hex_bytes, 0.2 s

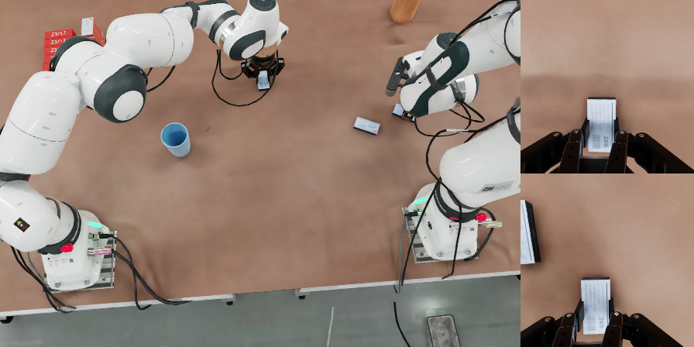R 455 1169 630, 1 100 0, 42 0 91, 35. L -4 1170 756, 0 100 0, 99 0 12, 35. Camera 1184, -1 94 34, 100 1 0

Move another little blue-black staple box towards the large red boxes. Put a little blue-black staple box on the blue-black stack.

8127F87E4800800800FFE8057F07E18027E5801FFF
